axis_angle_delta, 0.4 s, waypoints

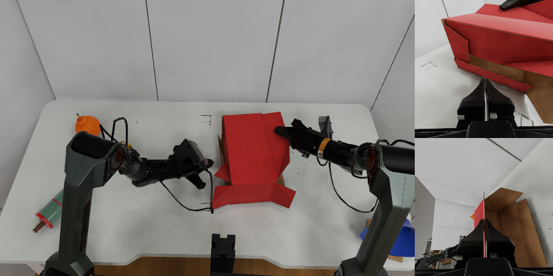R 436 -188 160, 62 74 -27, 3 -37 -93, 3. L 383 17 65, 43 -79 -43, -86 -50 5, 0. Camera -235 9 980, 62 1 -79, 2 -100 0

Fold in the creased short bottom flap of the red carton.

right position: 0.0 0.0 -0.1; rotation: -0.68 0.13 0.72 0.3; gripper: 0.0
left position: -4.9 3.0 1.8; rotation: -0.08 0.45 0.89 10.0
